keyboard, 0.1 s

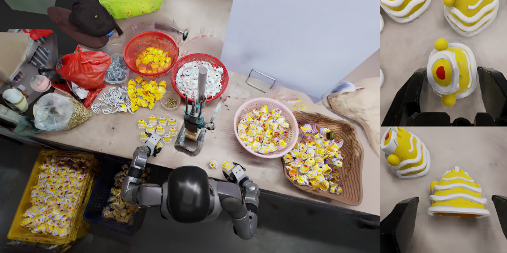R 209 1088 184, -46 59 66, 80 -5 60, 65. L -165 1094 300, 34 84 42, 79 -1 -61, 40. Camera 1113, 1 94 35, 100 -1 0

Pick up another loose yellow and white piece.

R> z2 L> r3 x40
